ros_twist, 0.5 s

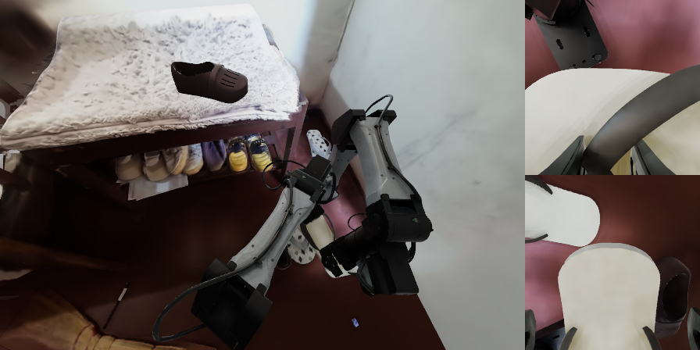R -149 -9 194, 2 9 -100, 43 90 9, 98. L -7 -74 170, -13 -27 -95, -92 40 1, 30. Camera -21 189 750, 30 -42 -86, -79 -61 1

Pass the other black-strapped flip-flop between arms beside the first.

right_twist: {linear: {x: 0.003, y: 0.004, z: -0.042}, angular: {x: 0.00, y: 0.00, z: 0.00}}
right_gripper: {position: 0.098}
left_twist: {linear: {x: 0.000, y: 0.000, z: 0.000}, angular: {x: 0.00, y: 0.00, z: 0.00}}
left_gripper: {position: 0.000}
